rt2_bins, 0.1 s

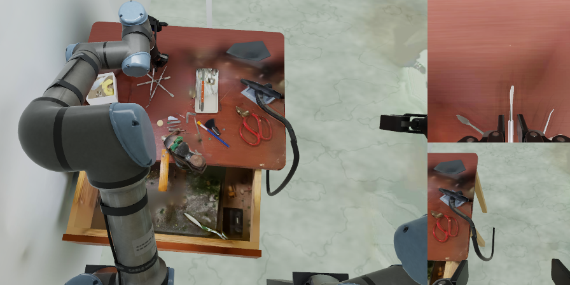R 368 -371 425, 49 0 -87, -1 -100 -1, 88. L 758 252 26, 13 0 -99, -6 -100 -1, 17. Camera 74 8 1012, 37 1 -93, 3 -100 0

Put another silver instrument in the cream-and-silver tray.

0 128 128 128 128 128 128 0 128 128 128 128 128 128 212
